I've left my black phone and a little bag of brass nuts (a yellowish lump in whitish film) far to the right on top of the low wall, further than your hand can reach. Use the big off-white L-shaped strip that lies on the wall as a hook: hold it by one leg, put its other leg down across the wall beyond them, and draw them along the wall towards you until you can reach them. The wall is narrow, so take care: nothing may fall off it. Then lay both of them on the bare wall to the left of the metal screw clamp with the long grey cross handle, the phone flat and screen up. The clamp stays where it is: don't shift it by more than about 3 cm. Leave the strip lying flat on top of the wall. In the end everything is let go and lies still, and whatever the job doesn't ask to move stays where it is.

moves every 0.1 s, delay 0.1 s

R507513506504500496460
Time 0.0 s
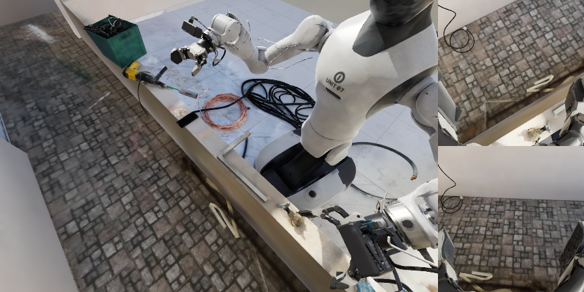C557 R460613408429524433431499573121e552652481 L543615259421559484480499598121e657621278

R513525512508501491460
R513524512508501492462
R513524512507501492481
R515529514508501491492
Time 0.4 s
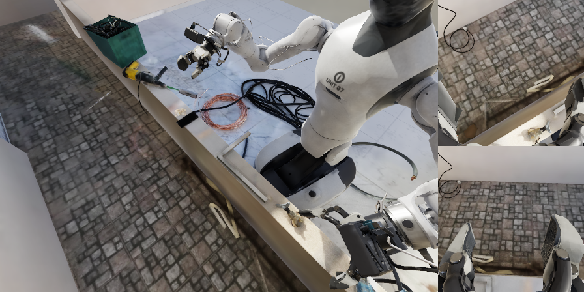C557 R465622412432538437432499573075e554652484 L543615259421559484480499598120e657621278

R514525512508500492500e507488525
R514525512508501492500e506483529
R515529515510501491500
R514527511508500491500
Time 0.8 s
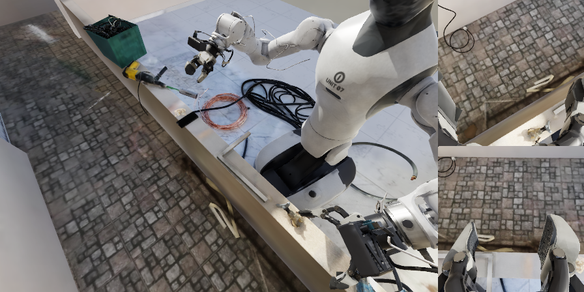C557 R472634418438555444433500574071e557647494 L543615259421559484480499598120e657621278

R513525512508501492500e506482523
R515528514509501491500e507476527
R514527513509500492500
R515528512508500491500
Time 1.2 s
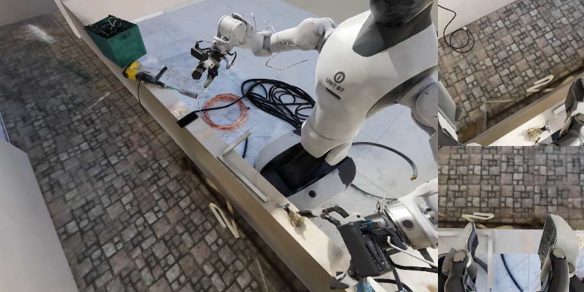C557 R477644423445568451433500574071e559640501 L543615259421559484480499598120e657621278

R516529514509501490500e504478518
R514525512508501492500e503472520
R514526514509500492500
R516528513509500491500
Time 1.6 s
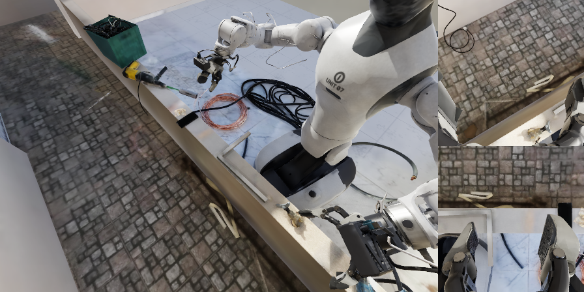C557 R483655428454579460434500575071e560633507 L543615259421559484480499598120e657621278

R513525512508501492500e500477511
R507515507504501495500e499473512
R506513508505501496500
R507515508505500495500
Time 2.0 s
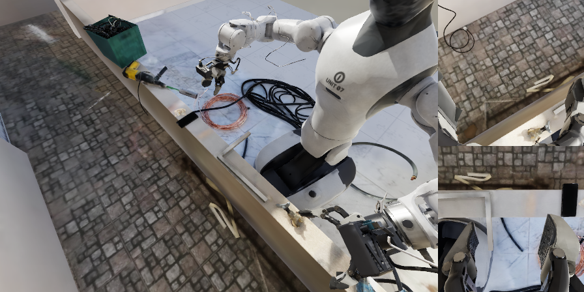C557 R487662431461586467435500576071e561626510 L543615259421559484480499598120e657621278

R507513506504500496500
R504508505503501497500e498476507
R504507504502500497500e498471507
R503508507503500498500
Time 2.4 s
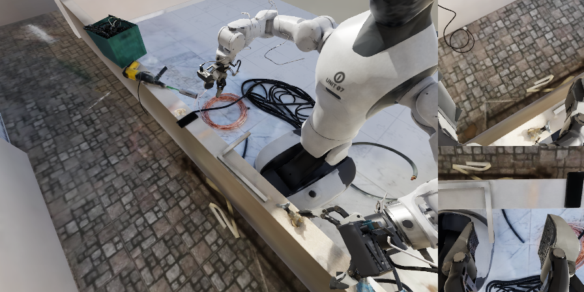C557 R489666432465589469435500576071e560622511 L543615259421559484480499598120e657621278

R504509505503500498500
R504508504503500498500
R503505504502501498500e498487501
R501503503e498485502
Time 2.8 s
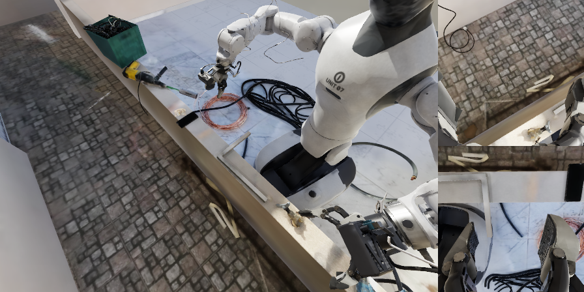C557 R491669434468591473435500576071e560618512 L543615259421559484480499598120e657621278

R499501503
hold
hold
hold
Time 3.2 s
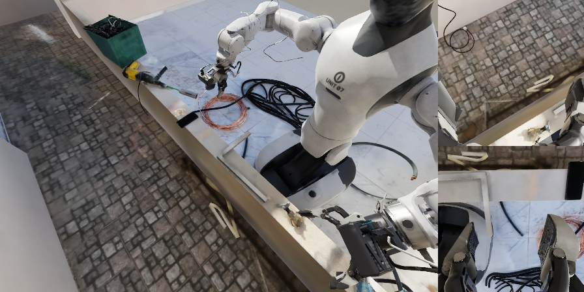C557 R491669435468591473435500576071e560614513 L543615259421559484480499598120e657621278

hold
R507513502502500498500
R515526503503500497500
R520533503503499496500e502491503
R515522503502499497500
R514522503502499497500
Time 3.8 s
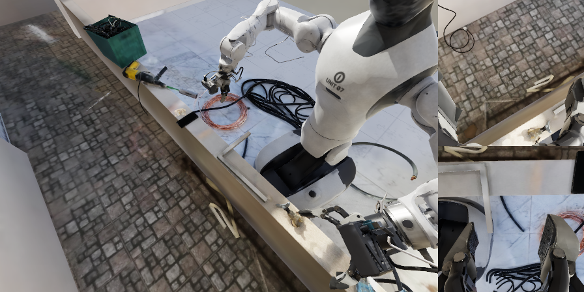C557 R497679436472593476435500576071e560613513 L543615259421559484480499598120e657621278

R516528502503499497500
R521533503503499496500
R514520499
R513521502502500498500e503512500
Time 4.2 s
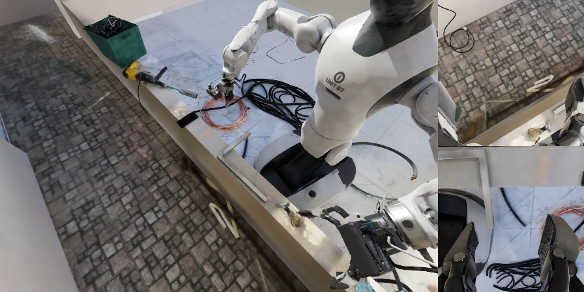C557 R503690437476595479434500575071e561616513 L543615259421559484480499598120e657621278

R516527502503500497500
R521532501503499496500
R513519499
R513520500501500498500
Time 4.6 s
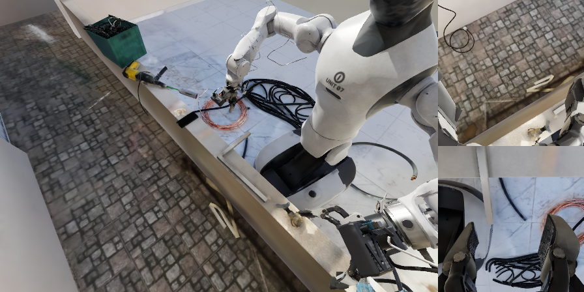C557 R509700438479596483434499575071e563622513 L543615259421559484480499598120e657621278

R515526502502500497500
R521533502503499496500
R513521501
R513520501501500497500
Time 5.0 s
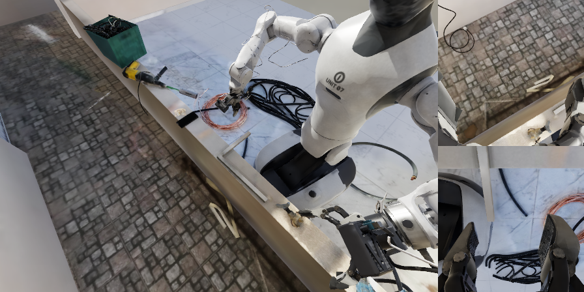C557 R515710439483597486434499575071e564627512 L543615259421559484480499598120e657621278

R515526502502500497500
R520533502503500496500
R513521501
R512520501501500498500
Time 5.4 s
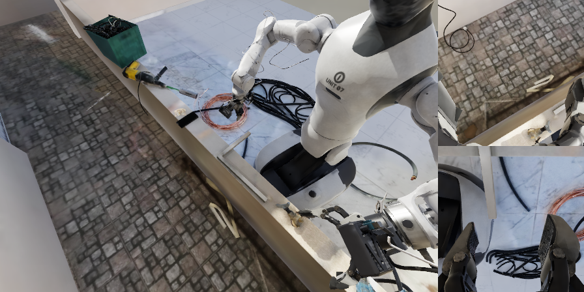C557 R521721440487599489433500575071e566633510 L543615259421559484480499598120e657621278

R514526502502500498500
R521532503503500496500
R514521501502500497500
R512520501501500497500
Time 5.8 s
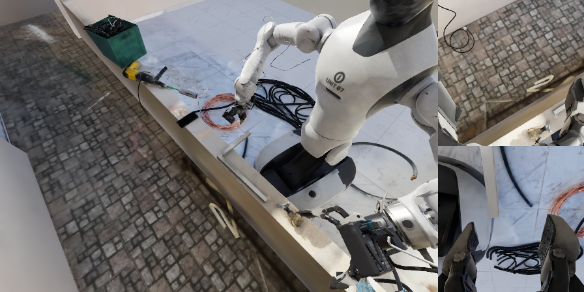C557 R526730441490599492433499575071e568638509 L543615259421559484480499598120e657621278

R514526501502500497500
R519532502503500497500
R513520500
R512520501502499497500
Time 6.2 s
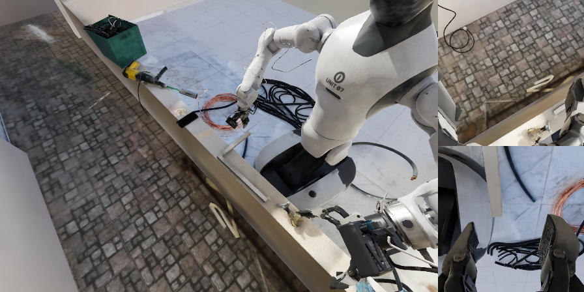C557 R533741442494600495433499575071e570644506 L543615259421559484480499598120e657621278

R514527502504499496500
R519532502504500494500
R511519500502500496500
R507520500
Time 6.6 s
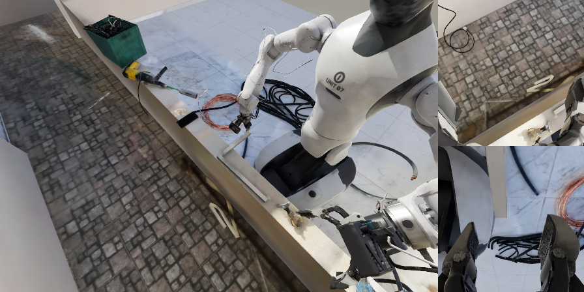C557 R538750443500600500433500574071e572649502 L543615259421559484480499598120e657621278

R506529499
R511533501
R507522501
R503518500
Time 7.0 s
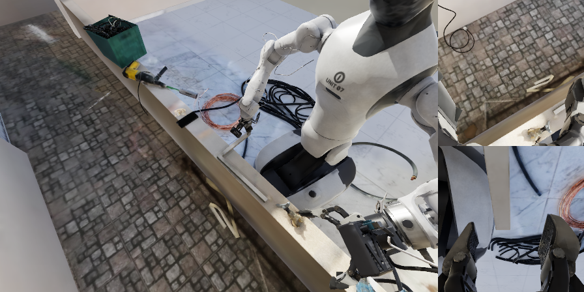C557 R542762444500600501433500574071e574655498 L543615259421559484480499598120e657621278

R500519498
R500517499
R499513499
R499511499
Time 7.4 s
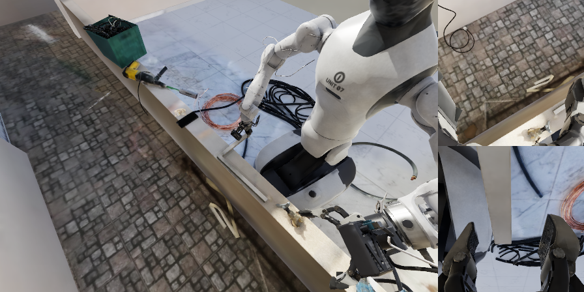C557 R542768444500600500433500574071e575657496 L543615259421559484480499598120e657621278

R499509498
R499508498
R499507498
R500507498
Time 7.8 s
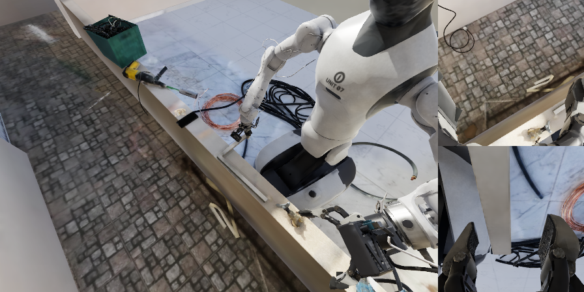C557 R542772444500600501433500574071e575659494 L543615259421559484480499598120e657621278

R499507498
R499504499
R499501499
hold
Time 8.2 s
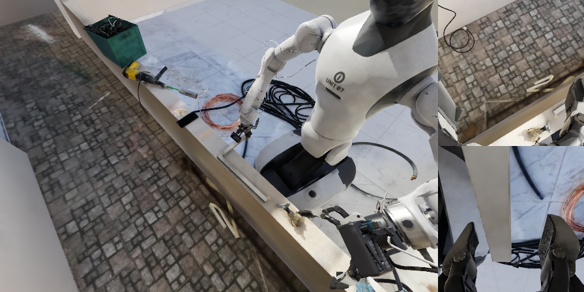C557 R542774444500600501433500574071e576660492 L543615259421559484480499598120e657621278

hold
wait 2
R501500496500499501460
R503500494500499501460
R505500493499499500460
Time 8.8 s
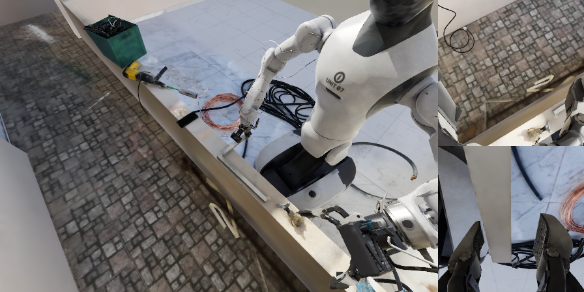C557 R542774443499600501432499574049e576660492 L543615259421559484480499598120e657621278

R503499496499499500460
R501499499500500500472
R501500500500500500475
R501500501500500500475
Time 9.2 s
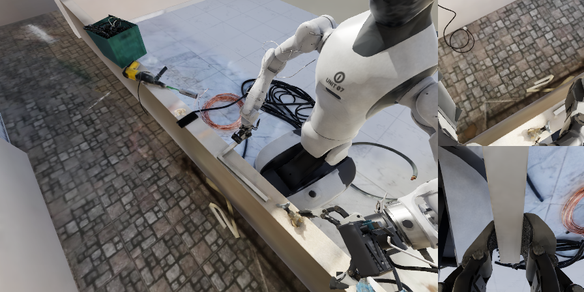C557 R543774441499600500432500573026e576660492 L543615259421559484480499598120e657621278

R501500501500500500475
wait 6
R498483501500503500490
R497467503500505500490
R490467504500509500490
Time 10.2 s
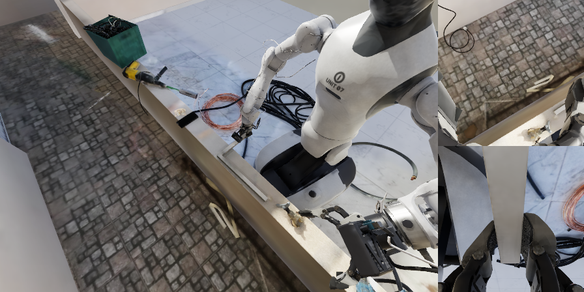C557 R543770442500600500434500575026e576659494 L543615259421559484480499598120e657621278

R488474505500512499490
R487483505499515500490
R487488505499518500490
R486491507500519499490
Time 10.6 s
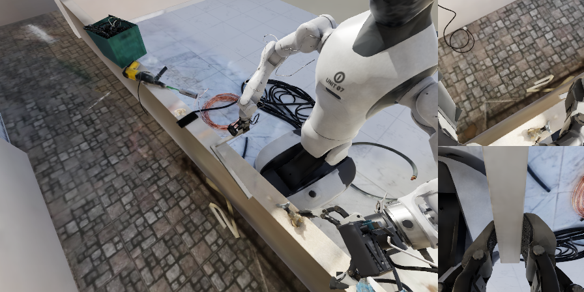C557 R538760444500600500450500587026e575655498 L543615259421559484480499598120e657621278

R482491507500519499490
R478492508499519499490
R476493509499519499490
R476495509500520500490
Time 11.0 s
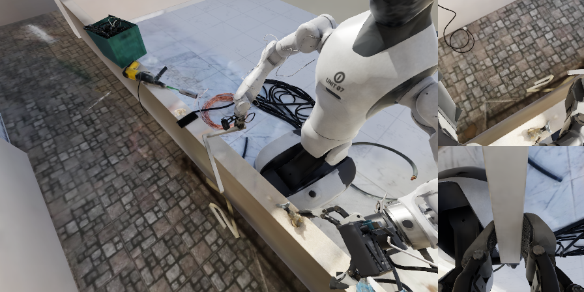C557 R530757448502600499479501598026e576656498 L543615259421559484480499598120e657621278

R477496507500520500490
R481497504499519499490
R484497503499519499490
R485498502499520499490
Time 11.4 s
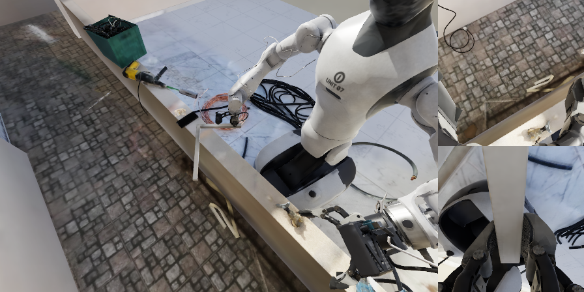C557 R524756451503600499504501600026e576657496 L543615259421559484480499598120e657621278

R484498502498520499490
R480498504498519499490
R478499506499519499490e500511484
R477498505499520500490e499512482
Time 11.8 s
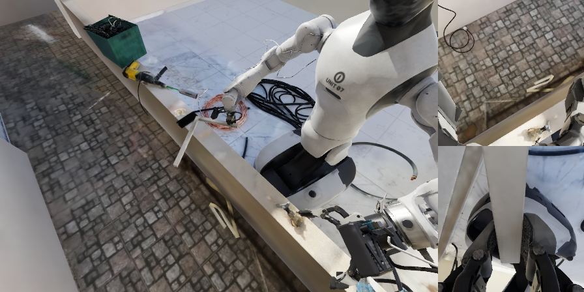C557 R518755453504600497532502595026e576660492 L543615259421559484480499598120e657621278

R478498503498520499490
R477498504499519499490
R476498505499520499490
R477498504498520499490
